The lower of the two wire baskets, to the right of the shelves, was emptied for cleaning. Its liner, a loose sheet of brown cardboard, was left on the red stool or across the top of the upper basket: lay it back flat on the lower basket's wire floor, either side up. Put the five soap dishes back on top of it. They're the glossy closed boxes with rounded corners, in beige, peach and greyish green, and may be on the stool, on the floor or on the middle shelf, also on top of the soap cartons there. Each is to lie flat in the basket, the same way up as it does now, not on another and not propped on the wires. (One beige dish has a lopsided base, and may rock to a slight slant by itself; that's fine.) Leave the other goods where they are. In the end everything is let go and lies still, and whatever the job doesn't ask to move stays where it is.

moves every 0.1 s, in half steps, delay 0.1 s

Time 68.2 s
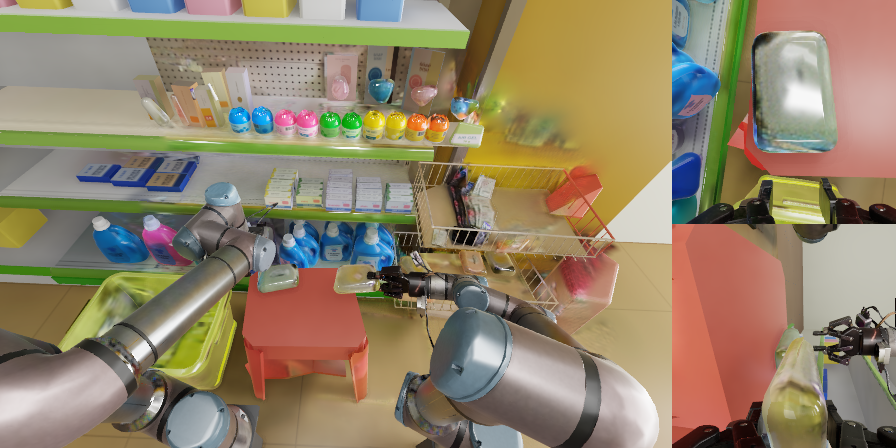C546 R532702377406523524478403505051 L436704386500600500510500401040

hold
R512506505500504500490
R524514507498508498490
R555534515498516496490
R583552522496524494490
R621576532495534490490
R652594542493544488490
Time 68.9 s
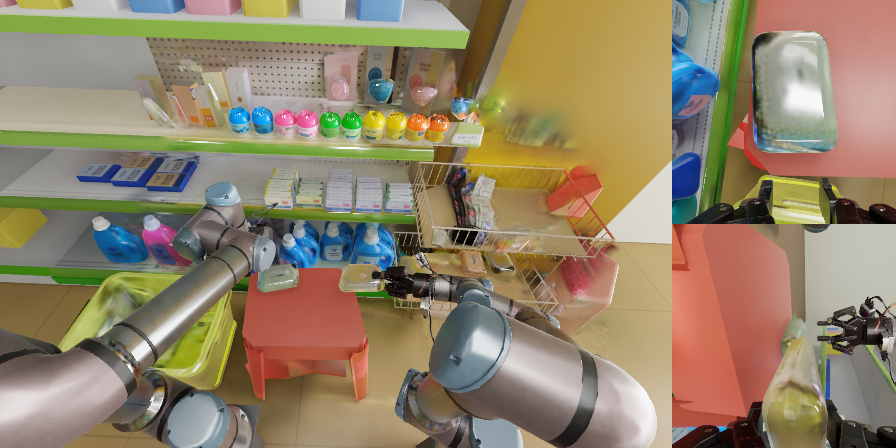C546 R538704379408524530477403507051 L436704386500600500510500401040

R676610549493550486490
R691618556491556484490
R701620560489558483490
R705622565489558483490
R703618568487558485490
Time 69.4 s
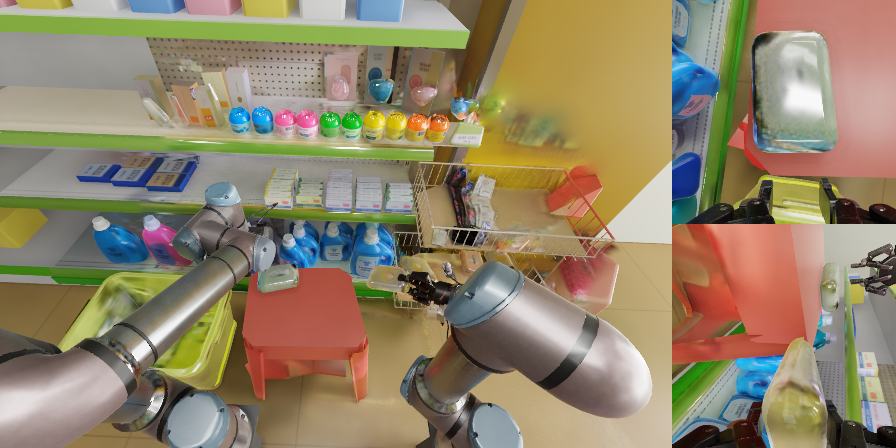C546 R564720387420532551472405517051 L436704386500600500510500401040

R699614570487556487490
R692608578487554487490
R690604584489554489490
R685596604489552489490
R682588621488552491490
